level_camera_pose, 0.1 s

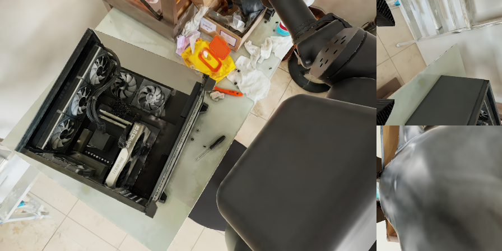R 350 847 656, 9 99 6, 58 -10 81, 22. L -352 632 -365, -37 58 72, 89 0 46, 105. Camera 897, 0 98 20, 100 0 0
R587712414509599506558490581022 L412658159463558572589500546105

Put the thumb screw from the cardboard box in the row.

R588712414510599505557490581022
